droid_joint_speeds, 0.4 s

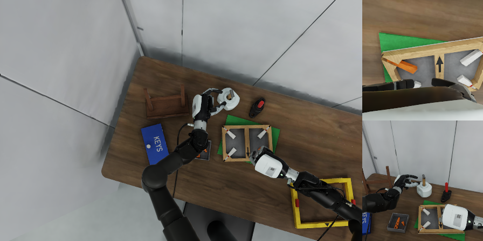R joints -53 -32 71 -4 -78 -10 1, 424 39 70, 35 11 -93, -15 99 6, 28, tips -55 128 170, -51 175 167, -38 120 98, -57 127 97, -78 130 93. L joints -49 48 -74 14 -72 -3 45, 604 255 117, 55 -83 -3, 83 55 7, 34, tips 62 124 172, 58 180 164, 42 123 105, 60 125 99, 80 126 100. Camera 303 350 1218, 14 4 -99, 27 -96 0

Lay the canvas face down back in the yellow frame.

[-0.17, 0.16, 0.25, 0.32, -0.07, 0.08, -0.29, 0.63, 0.000, 0.000, 0.000, 0.000, 0.000, 0.000, 0.000, 0.000, 0.000, 0.000, 0.000, 0.000, 0.000, 0.000, 0.000, 0.00, 0.00, 0.00, 0.00, 0.00, 0.00, 0.00, 0.57, 0.000, 0.000, 0.000, 0.000, 0.000, 0.000, 0.000, 0.000, 0.000, 0.000, 0.000, 0.000, 0.000, 0.000, 0.000]
